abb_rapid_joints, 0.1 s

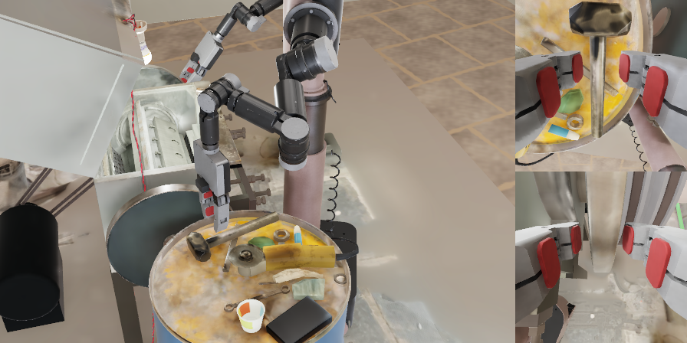R joints -83 58 -142 101 3 -49 -142, 549 -328 -13, 56 22 -80, 36 -93 0, 62. L joints -62 -20 61 -126 -76 99 -63, 238 606 99, 0 -1 -100, 58 -81 1, 55. Torso joints 207. Base. Head 14 58. Camera -60 1996 1378, 10 -79 -61, -99 -12 0
T_ROB_R: MoveAbsJ [-83.1,57.8,-141.9,101.3,2.6,-49.1,-142.2], vmax, fine, tool0;
T_ROB_R: g_MoveTo 61.7;
T_ROB_L: MoveAbsJ [-61.9,-19.8,61.3,-126.1,-75.9,99.1,-62.9], vmax, fine, tool0;
T_ROB_L: g_MoveTo 55.0;
Set_torso [206.7];
Set_base [0.0,0.0,0.0];
Set_head [14.1,58.0];

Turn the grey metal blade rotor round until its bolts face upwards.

T_ROB_R: MoveAbsJ [-85.7,58.0,-141.0,100.6,0.2,-46.9,-141.9], vmax, fine, tool0;
T_ROB_R: g_MoveTo 61.0;
T_ROB_L: g_MoveTo 54.8;
Set_head [14.0,58.1];
